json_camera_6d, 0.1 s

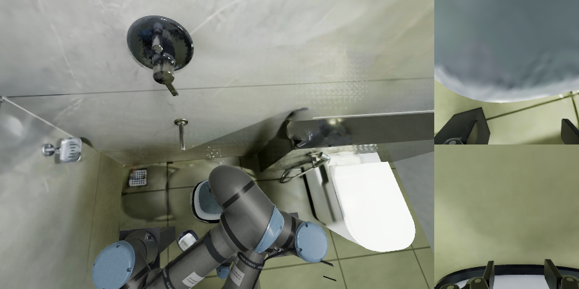R 3 624 1277, -10 -21 97, -99 7 -9, 56. L 146 362 1139, -6 35 93, 18 -92 36, 87. Camera 1457, 6 -35 -94
{"right": {"position": [0.003, 0.624, 1.277], "rotation": [0.046, 0.974, 0.220, -0.994, 0.066, -0.087], "gripper": 0.056}, "left": {"position": [0.146, 0.362, 1.139], "rotation": [-0.981, -0.193, 0.012, 0.184, -0.916, 0.357], "gripper": 0.087}}

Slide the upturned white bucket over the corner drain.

{"right": {"position": [0.003, 0.624, 1.277], "rotation": [0.046, 0.975, 0.219, -0.994, 0.067, -0.087], "gripper": 0.056}, "left": {"position": [0.123, 0.358, 1.140], "rotation": [-0.980, -0.197, 0.021, 0.192, -0.915, 0.355], "gripper": 0.087}}
